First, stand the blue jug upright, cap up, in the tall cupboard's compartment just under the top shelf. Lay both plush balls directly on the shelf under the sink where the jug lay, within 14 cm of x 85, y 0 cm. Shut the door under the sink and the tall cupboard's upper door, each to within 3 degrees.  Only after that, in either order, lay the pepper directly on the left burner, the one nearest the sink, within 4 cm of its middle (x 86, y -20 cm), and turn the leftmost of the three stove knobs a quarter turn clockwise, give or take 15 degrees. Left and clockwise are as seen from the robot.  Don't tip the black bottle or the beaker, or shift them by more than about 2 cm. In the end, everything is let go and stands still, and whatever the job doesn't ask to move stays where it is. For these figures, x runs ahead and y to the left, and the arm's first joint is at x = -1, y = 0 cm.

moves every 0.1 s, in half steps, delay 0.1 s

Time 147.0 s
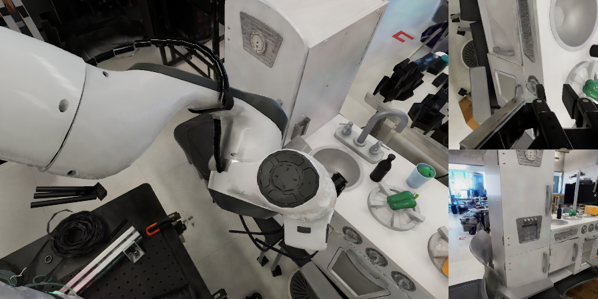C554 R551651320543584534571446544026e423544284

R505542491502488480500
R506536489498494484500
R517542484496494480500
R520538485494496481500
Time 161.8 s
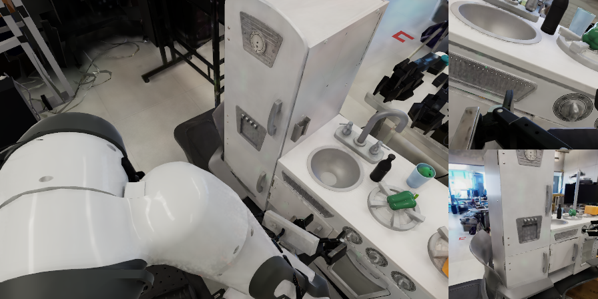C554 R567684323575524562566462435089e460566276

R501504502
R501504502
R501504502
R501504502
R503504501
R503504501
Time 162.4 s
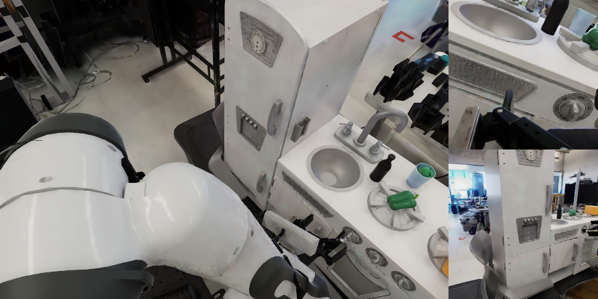C554 R566684323575524562566462435089e460566276

R503504501
R503502501
hold
hold
R504500500
R504500500
R504500500
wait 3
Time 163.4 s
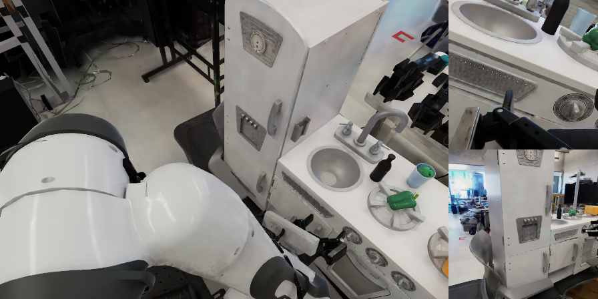C554 R567685323575524562566462435089e460566276

hold
hold
hold
hold
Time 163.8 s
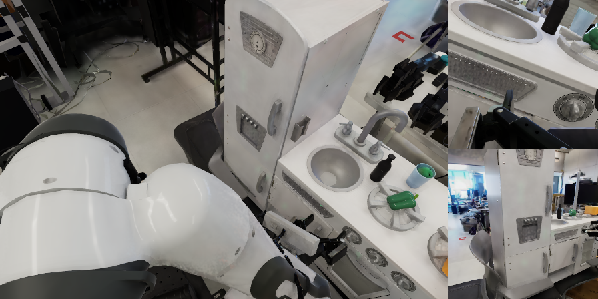C554 R567685323575524562566462435089e460566276

hold
hold
hold
hold
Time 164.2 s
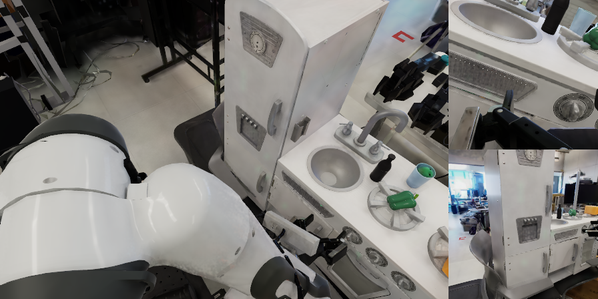C554 R567685323575524562566462435089e460566276

done
